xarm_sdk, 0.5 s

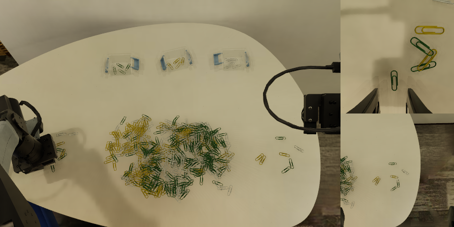R 272 -280 293, 43 -1 -90, -1 -100 0, 98. L 259 361 38, 3 0 -100, 39 -92 1, 28. Camera 3 -5 853, 44 4 -90, 2 -100 -4
right.set_servo_cartesian([272.5, -280.5, 293.0, 179.8, -25.4, -0.7])
right.set_gripper_position(850)
left.set_servo_cartesian([258.6, 360.9, 37.6, 179.4, -1.7, 23.3])
left.set_gripper_position(245)

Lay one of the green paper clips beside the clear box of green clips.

left.set_servo_cartesian([251.7, 358.4, 33.9, 179.3, 0.4, 24.0])
left.set_gripper_position(243)
